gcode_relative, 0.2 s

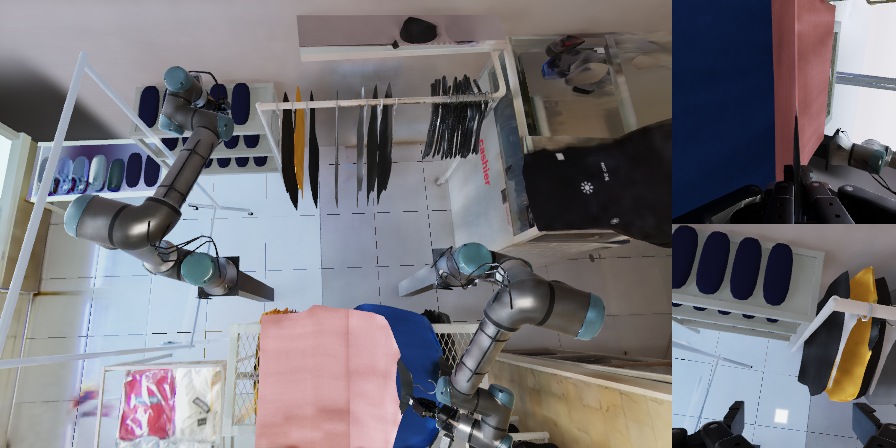R -584 -440 260, -20 6 -98, -14 99 9, 88. L 455 220 156, -37 -80 -48, -2 -51 86, 7. Camera 200 -12 1492, -26 1 -96, 4 100 0

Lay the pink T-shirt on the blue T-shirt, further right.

T2 G91 G1 X0.2 Y8.1 Z-7.9 A-0.6 B0.1 C0.1 S0.2
